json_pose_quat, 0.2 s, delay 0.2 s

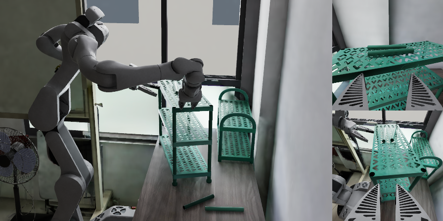R 476 -108 462, -11 70 -70, 99 16 0, 41. L 287 263 420, 93 0 -36, -1 -100 -3, 118. Camera 538 -1770 1049, -9 94 -34, 100 10 0
{"right": {"position": [0.476, -0.108, 0.462], "rotation": [0.293, -0.600, -0.701, -0.249], "gripper": 0.041}, "left": {"position": [0.287, 0.263, 0.420], "rotation": [0.008, -0.824, 0.011, -0.566], "gripper": 0.118}}

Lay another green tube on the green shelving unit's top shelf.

{"right": {"position": [0.485, -0.145, 0.348], "rotation": [0.283, -0.631, -0.674, -0.260], "gripper": 0.042}}
